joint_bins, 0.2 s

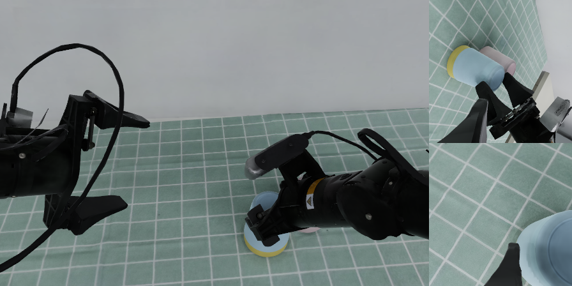R joints 36 93 -51 1 18 -1, 325 -72 102, 45 32 -83, 57 -82 0, 76. L joints -7 70 -52 -54 46 -29, 299 120 253, 48 -66 -57, 49 -33 81, 100. Camera 29 6 575, 68 2 -74, -1 -100 -3

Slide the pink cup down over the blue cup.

120 112 132 122 139 137 192 128 128 128 128 128 128 255
